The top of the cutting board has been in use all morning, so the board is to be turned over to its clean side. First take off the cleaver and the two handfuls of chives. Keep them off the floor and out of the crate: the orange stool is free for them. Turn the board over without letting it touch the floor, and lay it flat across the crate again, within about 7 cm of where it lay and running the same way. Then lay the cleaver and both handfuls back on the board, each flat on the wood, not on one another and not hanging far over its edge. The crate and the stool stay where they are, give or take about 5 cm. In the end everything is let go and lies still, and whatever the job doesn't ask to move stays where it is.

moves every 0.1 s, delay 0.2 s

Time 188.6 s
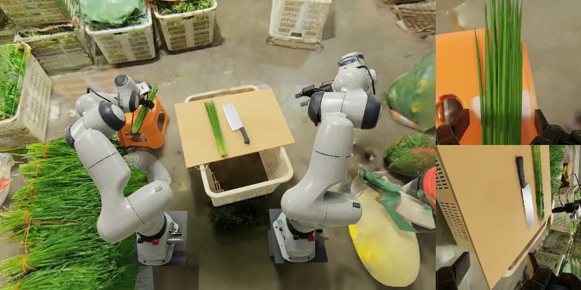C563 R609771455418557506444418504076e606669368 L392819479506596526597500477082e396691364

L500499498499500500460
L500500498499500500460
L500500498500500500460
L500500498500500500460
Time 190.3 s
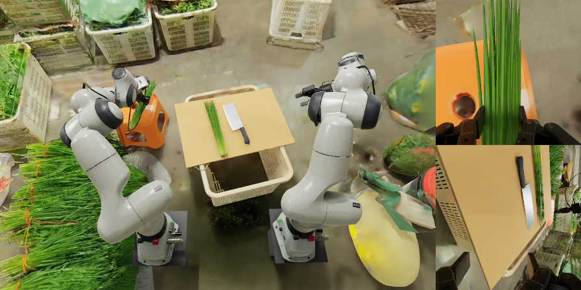C563 R609771455418557506444418504076e606669368 L392803479504597525597502477045e397680360

L540458475500492497490
L543467474500492497490
L544474475501492497490
L545477477501491497490
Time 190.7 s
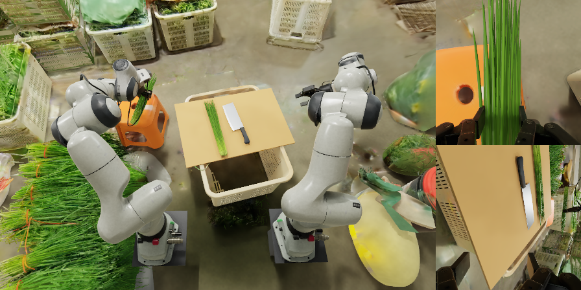C563 R609771455418557506444418504076e606669368 L401790473502597525599502483045e401666355

L546481479502491497490
L546482480502491498490
L545484480502491498490e535472490
L543485480502491499490e536473490
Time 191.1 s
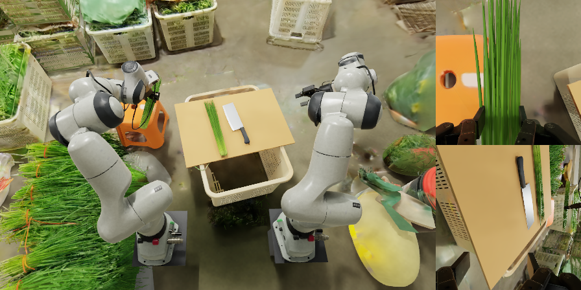C563 R609771455418557506444418504076e606669368 L413787465502597524600501491045e407658352

L542485481502491500490
L543485481502491500490
L543485482503491499490
L542485482503491499490
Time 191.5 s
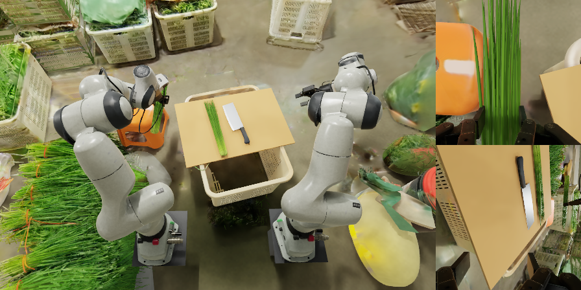C563 R609771455418557506444418504076e606669368 L426786457500597523600501499045e416652349

L541486482503492499490
L541486482503492500490
L541486482503492500490
L541486483503492501490
